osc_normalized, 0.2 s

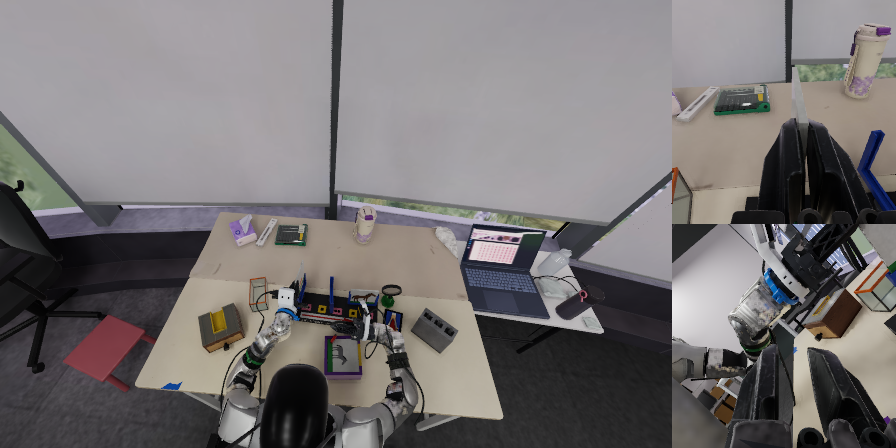R 280 -53 170, 2 99 16, 65 11 -75, 18. L 405 91 194, 99 -8 -6, -8 -100 0, 5. Camera -56 -62 1019, 67 3 -74, 8 -100 3

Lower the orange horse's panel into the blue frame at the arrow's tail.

[-0.014, -0.015, -0.056, -0.262, -0.198, 0.075, 0.53, -0.024, 0.002, -0.055, -0.012, -0.064, -0.001, 1.00]
